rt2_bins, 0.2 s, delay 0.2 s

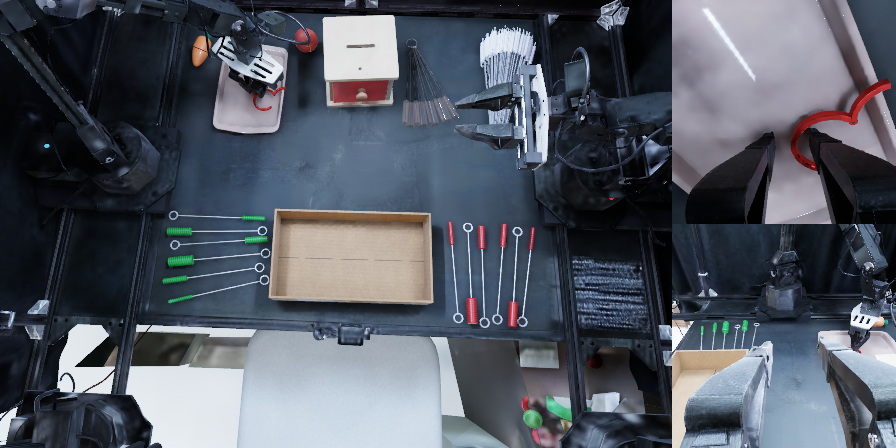R -3 -150 283, 1 100 0, 100 -1 4, 29. L 195 225 16, -1 0 -100, -50 -87 1, 23. Camera -312 20 831, 25 2 -97, 4 -100 -1

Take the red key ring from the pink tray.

0 128 128 128 128 128 128 142 128 128 128 128 128 128 255
